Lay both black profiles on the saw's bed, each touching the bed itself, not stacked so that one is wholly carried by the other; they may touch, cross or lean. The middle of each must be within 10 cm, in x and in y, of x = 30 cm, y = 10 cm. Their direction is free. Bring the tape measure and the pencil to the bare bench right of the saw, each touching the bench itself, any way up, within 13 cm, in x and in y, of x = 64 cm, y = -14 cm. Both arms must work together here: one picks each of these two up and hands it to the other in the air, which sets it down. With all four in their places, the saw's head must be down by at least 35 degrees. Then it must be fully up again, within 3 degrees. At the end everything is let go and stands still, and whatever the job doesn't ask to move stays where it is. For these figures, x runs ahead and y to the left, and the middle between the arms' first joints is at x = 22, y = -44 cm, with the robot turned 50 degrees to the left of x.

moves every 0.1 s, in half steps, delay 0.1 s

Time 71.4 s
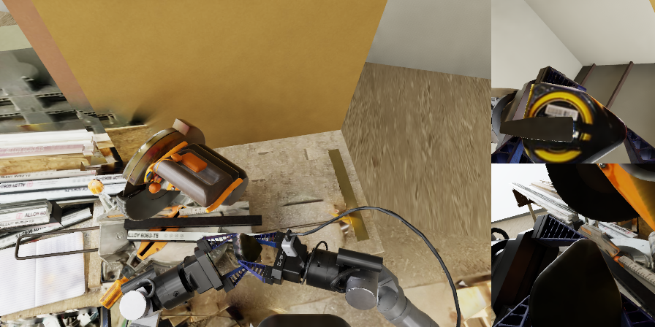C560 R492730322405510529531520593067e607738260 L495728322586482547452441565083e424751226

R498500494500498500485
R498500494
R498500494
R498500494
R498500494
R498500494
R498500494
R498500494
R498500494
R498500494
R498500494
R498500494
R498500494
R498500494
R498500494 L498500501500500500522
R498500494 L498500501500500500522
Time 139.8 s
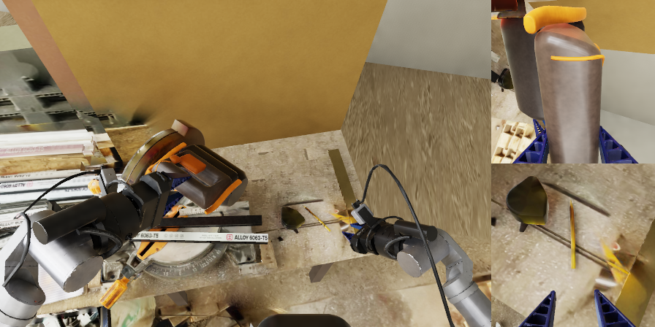C560 R569770350456574551575500566035e627713257 L464675340549554568532416544042e394662243

L500504500498500501523
L498504501500500500517
hold
hold
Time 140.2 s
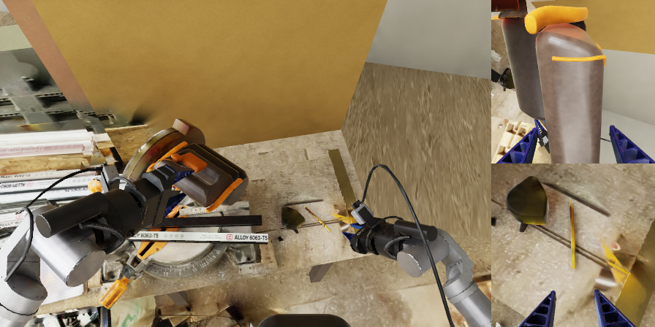C560 R569770350456574551575500566035e627713257 L465675340549555567533417545064e395660243

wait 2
L494494492
L489486483
L491480484
L490480487
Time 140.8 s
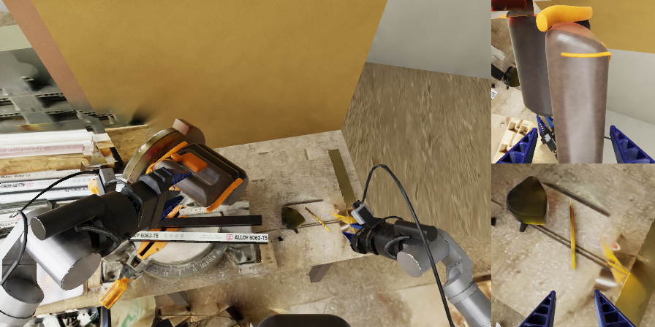C560 R569770350456574551575500566035e627713257 L463675338549556566533417545064e394661243

L487480484
L486476482
L486476482
L489480485500500500500
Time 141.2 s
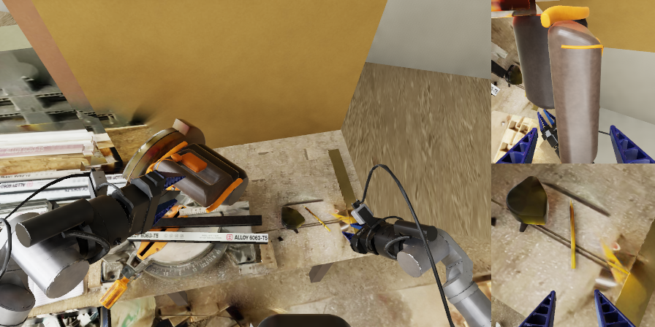C560 R569770350456574551575500566035e627713257 L461671335549556566533417545064e393663242

L489480485
L488478481
L490482487
L498490494
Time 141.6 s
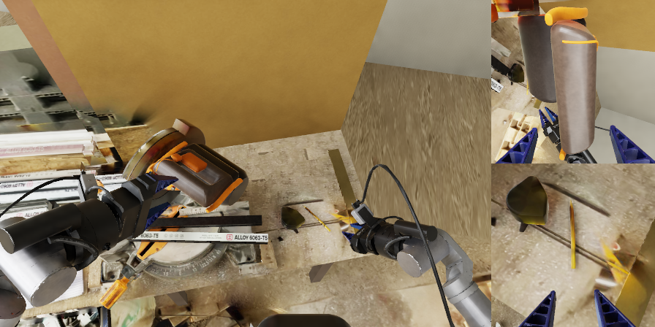C560 R569770350456574551575500566035e627713257 L458668332549557566534418546064e392664241

L502496499
L502496499
L502496499
hold
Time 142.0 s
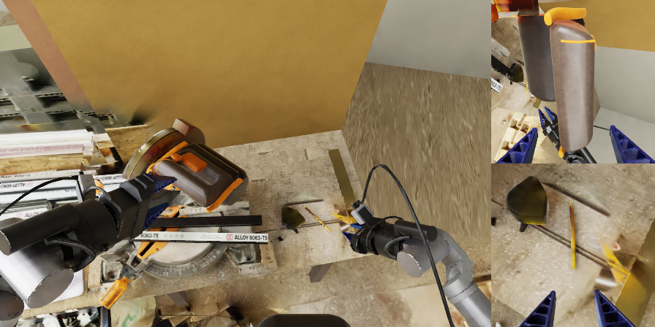C560 R569770350456574551575500566035e627713257 L458668331549557566533418546064e392664241

hold
hold
hold
hold
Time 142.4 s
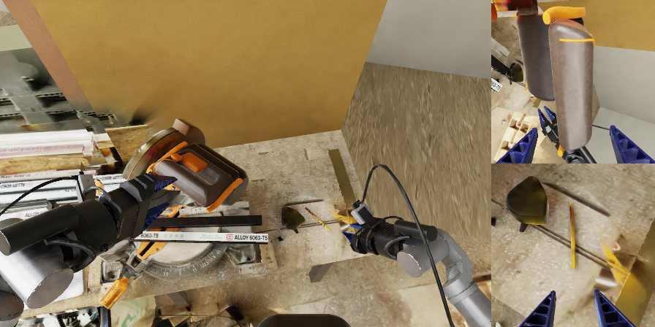C560 R569770350456574551575500566035e627713257 L458667331549556566533417545064e392664241

hold
hold
hold
hold
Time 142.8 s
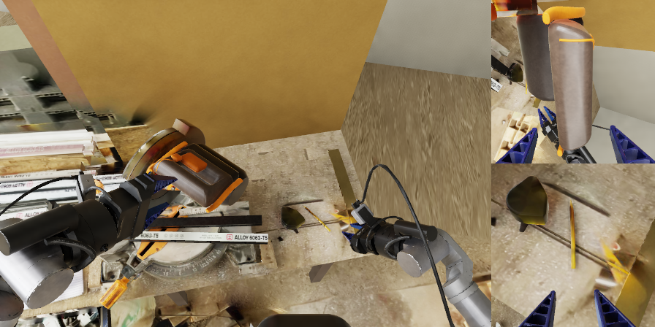C560 R569770350456574551575500566035e627713257 L458667331549556566533417545064e392664241

done
